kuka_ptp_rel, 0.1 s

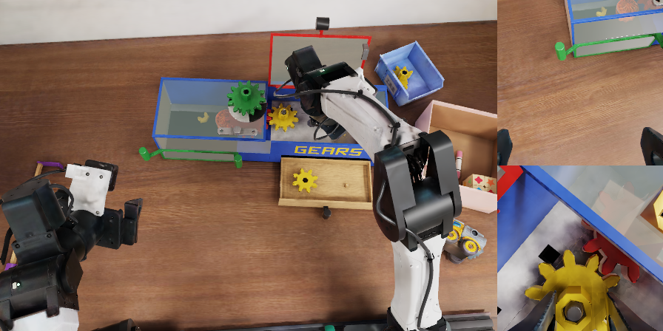R joints 18 126 99 -56 27 73, 448 -184 77, 24 -40 -89, -84 -55 2, 33. L joints 14 47 45 -48 20 21, 247 250 215, 67 -18 -72, -25 -97 1, 84. Camera 28 23 885, 37 -1 -93, -5 -100 -1

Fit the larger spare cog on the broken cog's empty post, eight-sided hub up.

R: PTP_REL {A1 0.03, A2 -0.97, A3 2.09, A4 -2.58, A5 -0.27, A6 0.03}
R: GRIP(33.6)
L: GRIP(85.1)
